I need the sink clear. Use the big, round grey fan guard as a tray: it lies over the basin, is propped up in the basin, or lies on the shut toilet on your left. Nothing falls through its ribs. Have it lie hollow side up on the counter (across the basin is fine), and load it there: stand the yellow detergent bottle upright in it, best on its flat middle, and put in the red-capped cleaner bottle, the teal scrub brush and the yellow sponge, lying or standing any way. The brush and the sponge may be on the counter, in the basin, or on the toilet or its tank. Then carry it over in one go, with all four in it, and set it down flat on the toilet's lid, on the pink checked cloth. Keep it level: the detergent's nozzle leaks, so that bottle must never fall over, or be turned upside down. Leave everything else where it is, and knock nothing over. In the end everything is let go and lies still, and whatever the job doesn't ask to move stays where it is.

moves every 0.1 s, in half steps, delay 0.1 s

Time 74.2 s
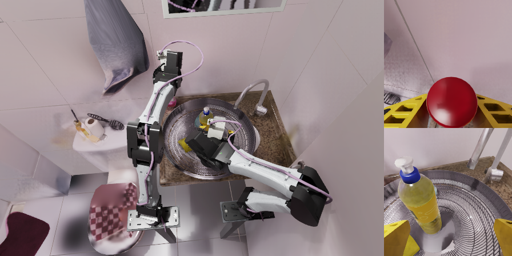C557 R517683368524542588597496475087 L464669435473552581595503531039

R565476489462482501500
R562470493466476503500
R559470495467472505500 L500496500
R561470499467470505500 L500494500
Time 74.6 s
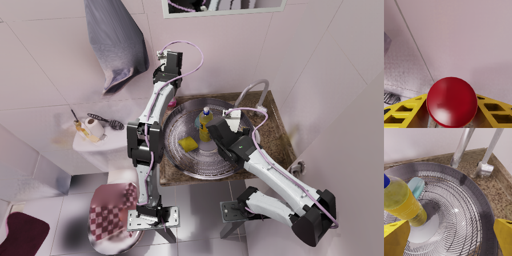C557 R531678368521557579598493479087 L464670435472552581595503531039

R554466503471466507500 L500494500
R549466509474462507500 L500496500
R545470511475460509500
R541468516478458510500
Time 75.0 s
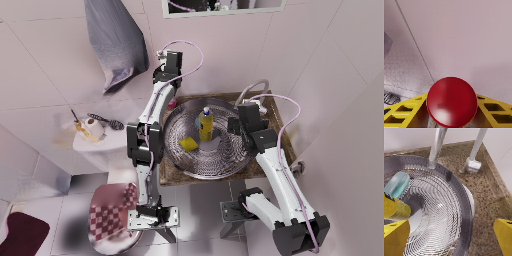C557 R547673370517568571598493484087 L464669435473552581595502531039

R539468520480458510500
R539466520485458510500
R541464519485458510500
R538458514489460509500
